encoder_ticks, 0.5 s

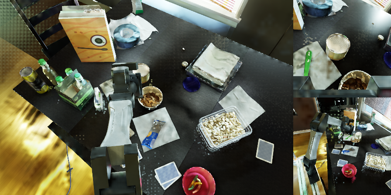R joints 24 125 94 -10 16 -2, 536 182 111, 78 4 -62, 21 -96 20, 32. Camera 148 1 805, 46 17 -87, 31 -95 -1
2316,3467,3121,1935,2226,2028,32

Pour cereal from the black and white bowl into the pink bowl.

2314,3522,3111,1973,2225,2026,32
